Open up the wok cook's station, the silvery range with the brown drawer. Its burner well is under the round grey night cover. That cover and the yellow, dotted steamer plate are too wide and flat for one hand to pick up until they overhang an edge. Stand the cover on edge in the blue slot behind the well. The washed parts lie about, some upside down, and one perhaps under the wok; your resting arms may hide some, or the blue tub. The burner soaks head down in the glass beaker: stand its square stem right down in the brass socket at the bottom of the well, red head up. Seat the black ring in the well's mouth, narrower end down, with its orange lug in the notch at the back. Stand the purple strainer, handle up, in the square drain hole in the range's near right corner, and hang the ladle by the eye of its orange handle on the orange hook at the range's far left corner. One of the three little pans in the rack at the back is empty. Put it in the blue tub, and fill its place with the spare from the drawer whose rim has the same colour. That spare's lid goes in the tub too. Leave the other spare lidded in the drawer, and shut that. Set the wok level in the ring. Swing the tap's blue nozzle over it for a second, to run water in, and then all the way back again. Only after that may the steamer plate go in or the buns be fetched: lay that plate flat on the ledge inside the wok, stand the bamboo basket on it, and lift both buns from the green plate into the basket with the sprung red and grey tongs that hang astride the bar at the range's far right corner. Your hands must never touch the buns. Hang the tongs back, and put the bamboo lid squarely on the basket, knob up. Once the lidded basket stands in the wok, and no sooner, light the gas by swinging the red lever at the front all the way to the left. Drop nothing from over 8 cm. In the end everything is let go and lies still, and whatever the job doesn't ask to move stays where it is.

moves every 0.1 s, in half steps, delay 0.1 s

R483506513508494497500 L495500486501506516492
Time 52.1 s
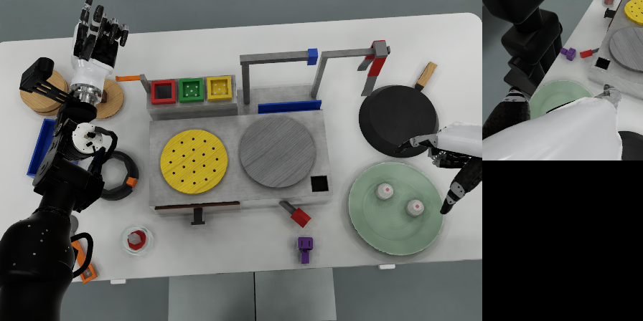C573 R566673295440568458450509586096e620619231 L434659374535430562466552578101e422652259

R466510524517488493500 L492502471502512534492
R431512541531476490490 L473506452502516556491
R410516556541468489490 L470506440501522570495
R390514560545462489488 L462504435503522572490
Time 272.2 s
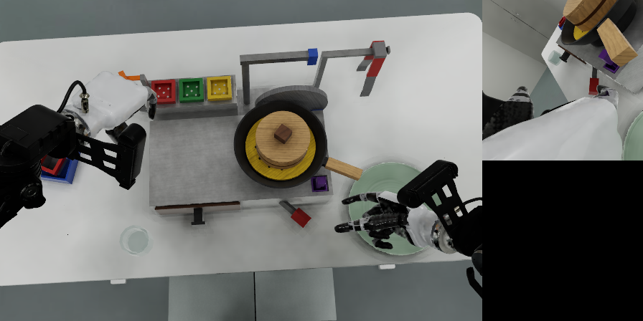C573 R534686283404529503526581553086e617608235 L454664315525597499534492594027e391605241

R445534488489504515500 L362492498504484506500
R472518494493502508500 L366494499504484506500
R490510493 L374496497504484504500
L406496497502488504500
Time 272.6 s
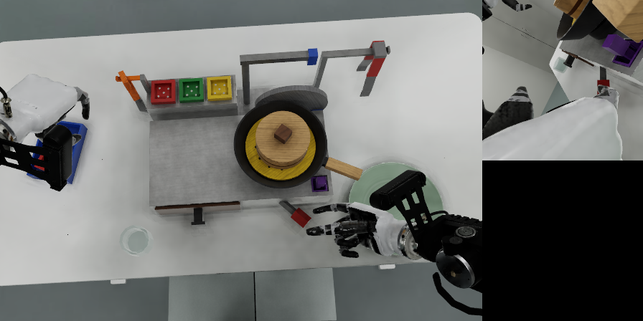C573 R525691281402520505520587545087e613613245 L428663315520598503526491596027e384604228

L434496499500490502500
L470498500
L488500499
hold
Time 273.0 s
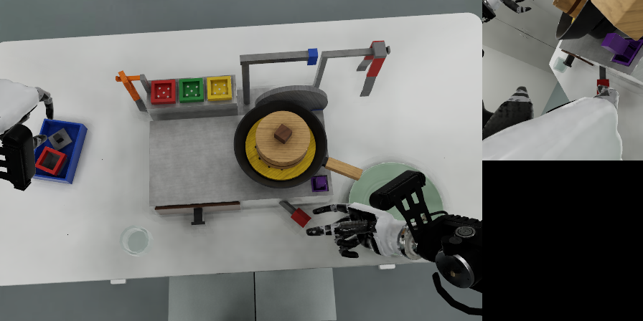C573 R525691281402520505521587545087e613614246 L417663314519598505521491597027e383604223

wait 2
R498508504
R495516508
R492526505
R490530503500498498500
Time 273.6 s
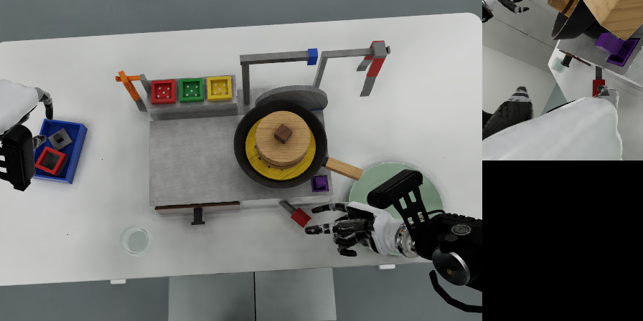C573 R524694282402520505520587545087e612615248 L417663314519598505521491597027e383604223

R485524489500490496500
R482514475502484494500
R478508466503476492500
R473504462501470492500
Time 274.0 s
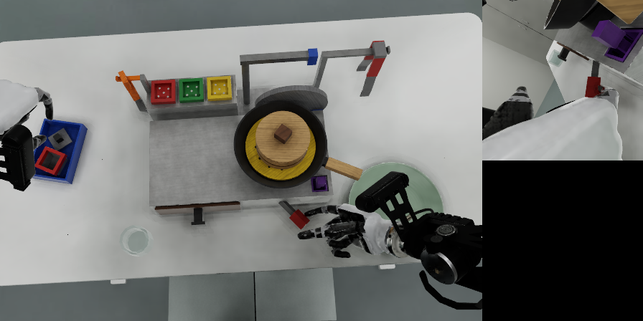C573 R521698278403524496519585548087e609617252 L417663314519598505521491597027e383604223

R466500468503468492500
R464500473503468490500
R461500481503468490500
R457498487505468490500
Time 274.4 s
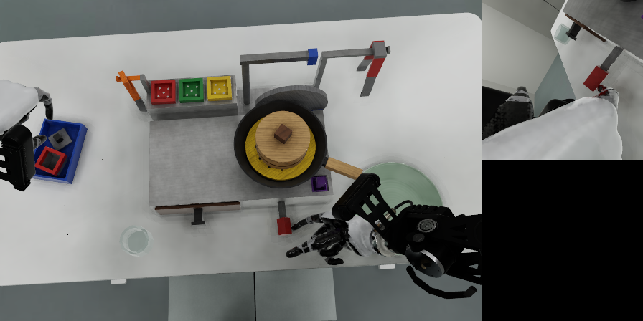C573 R515699273408531475514584552087e603615258 L417663314519598505521491597027e383604223

R456498495507468492500
R456498501507468492500
R466498506504476494500
R474498506504482496500
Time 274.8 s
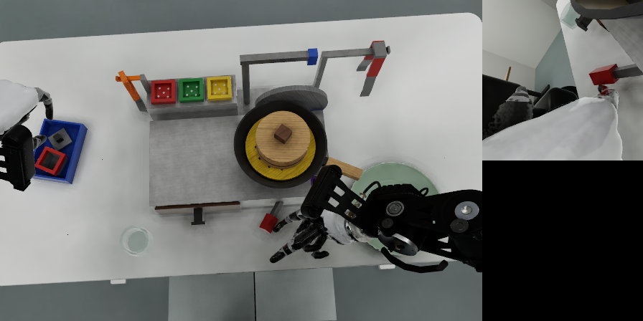C573 R507699273417537458508582557087e595614265 L417663314519598505521491597027e383604223

R484498505504488496500
R490498503504492498500
R496494500
R500490496
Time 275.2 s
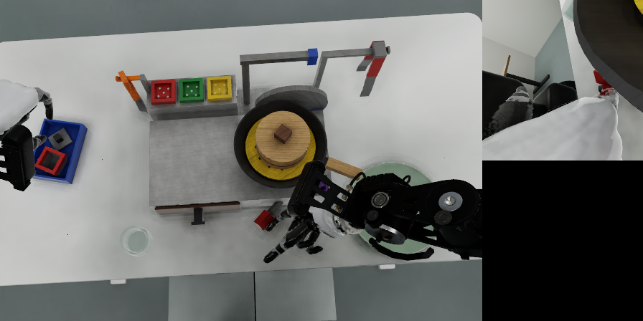C573 R506699272420539454507581558087e592613267 L417663314519598505521491597027e383604223

R505476490
R511468489
R511468493e507468486
R508474497e503470490
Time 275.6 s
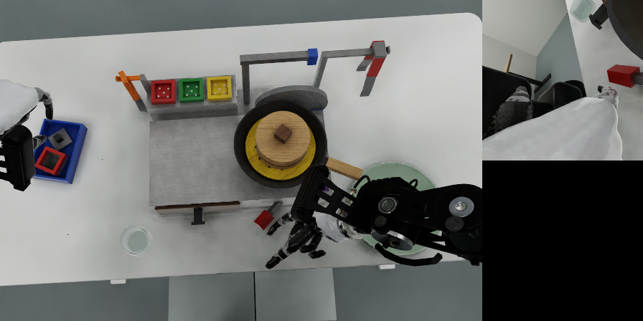C573 R507694270420539454506581558087e594610265 L417663314519598505521491597027e383604223

R502484500
R502494502
hold
hold
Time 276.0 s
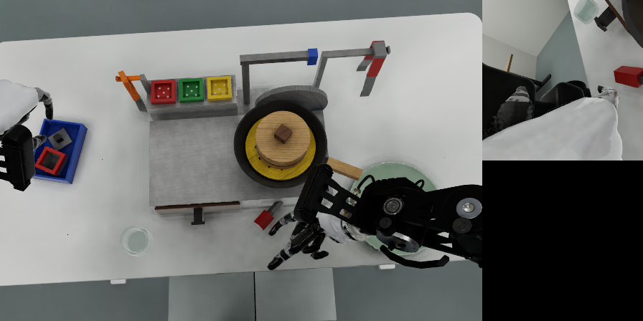C573 R507692270420539454505581559087e595606263 L417663314519598505521491597027e383604223

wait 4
R524488508508492495500
R547474515519486489500
R576454537535480486500
R595440549543476485500
R604432563549476485500
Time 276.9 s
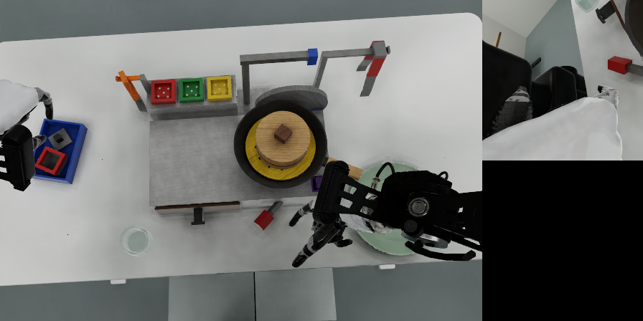C573 R519687273431553451503570572087e600600256 L417663314519598505521491597027e383604223

R605432570551476486500e553466401
R607438572549478483500e547484407
R603440575549478483500
R605452573545484483500
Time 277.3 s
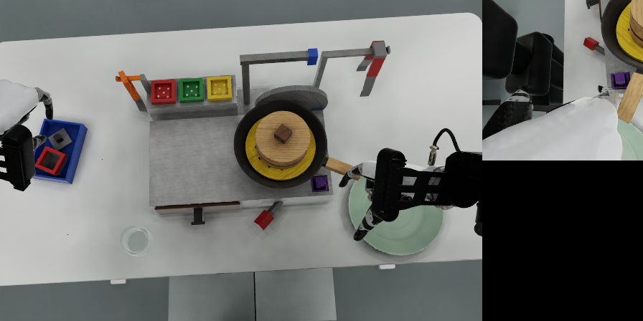C573 R543674287451579463491537592087e611595236 L417663314519598505521491597027e383604223

R605460573543488481500
R607466574542490479500
R607468574540492479500
R605470572538494477500
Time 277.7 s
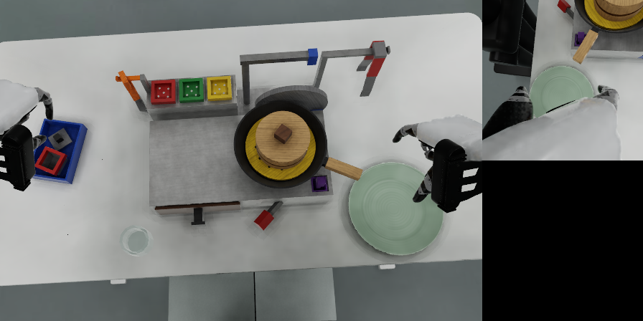C573 R562668300466592483485513598087e616598226 L417663314519598505521491597027e383604223

R603470571536494474500
R575476551525494482500
R550484534517496489500
R523494516508498495500
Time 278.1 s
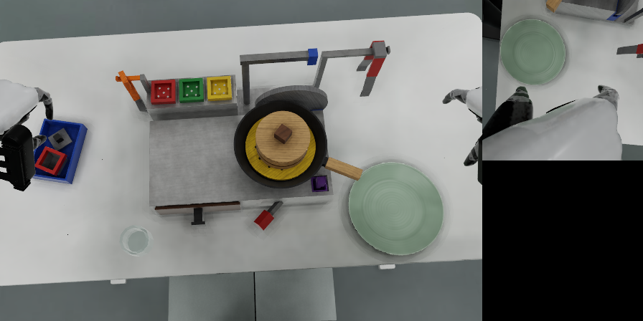C573 R580662312481598503480493598087e618601222 L417663314519598505521491597027e383604223

R508500503
hold
hold
hold
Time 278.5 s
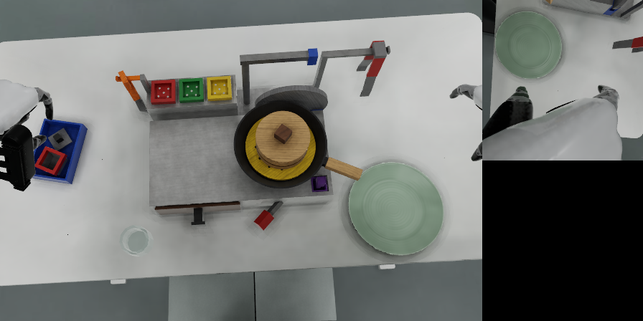C573 R582662313482598505480491598087e618601222 L417663314519598505521491597027e383604223

hold
hold
hold
hold
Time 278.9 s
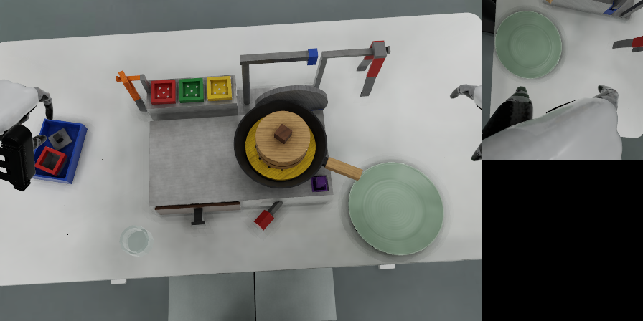C573 R582662313482598505480491598087e618601222 L417663314519598505521491597027e383604223

hold
hold
hold
hold
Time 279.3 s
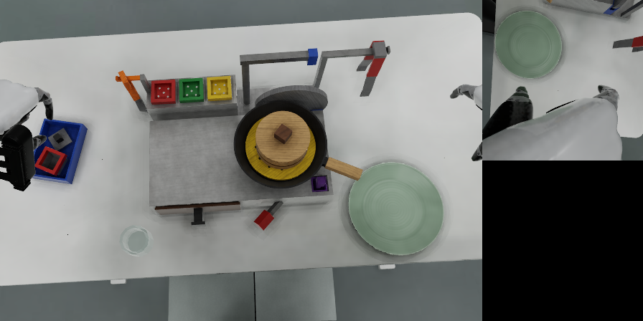C573 R582662313482598505480491598087e618601222 L417663314519598505521491597027e383604223

hold
hold
hold
hold
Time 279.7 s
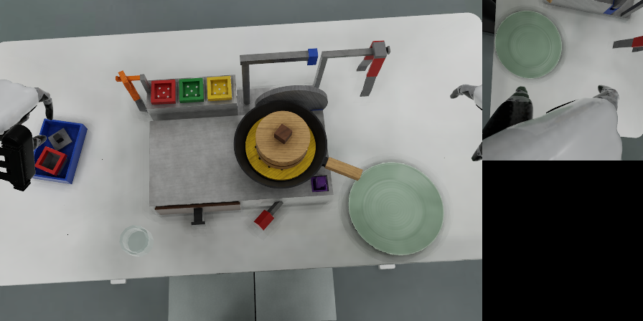C573 R582662313482598505480491598087e618601222 L417663314519598505521491597028e383604223

done
